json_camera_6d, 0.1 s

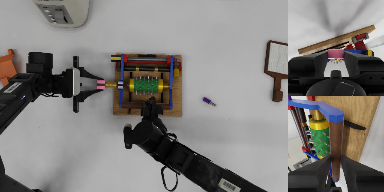R 7 32 713, -23 -57 79, -2 81 58, 19. L -143 -37 743, 86 -2 51, 3 -100 -8, 30. Camera 759, 0 -24 -97
{"right": {"position": [0.007, 0.032, 0.713], "rotation": [0.972, -0.122, 0.201, -0.018, 0.815, 0.580], "gripper": 0.019}, "left": {"position": [-0.143, -0.037, 0.743], "rotation": [-0.510, -0.087, 0.856, 0.028, -0.996, -0.084], "gripper": 0.030}}

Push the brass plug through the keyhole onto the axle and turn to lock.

{"right": {"position": [0.007, 0.032, 0.713], "rotation": [0.972, -0.122, 0.202, -0.019, 0.815, 0.579], "gripper": 0.000}, "left": {"position": [-0.134, -0.038, 0.743], "rotation": [-0.498, -0.088, 0.863, 0.028, -0.996, -0.086], "gripper": 0.000}}
